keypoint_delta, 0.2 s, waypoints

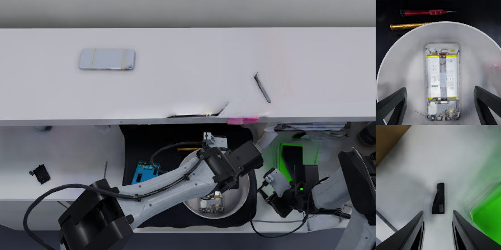R 303 964 267, -28 91 30, 75 1 66, 36. L 82 769 276, 0 93 38, 100 0 -1, 82. Camera 856, 2 87 49, 100 -3 0

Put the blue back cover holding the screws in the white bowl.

R499500500498500498505500504 L371479482520500482505501509
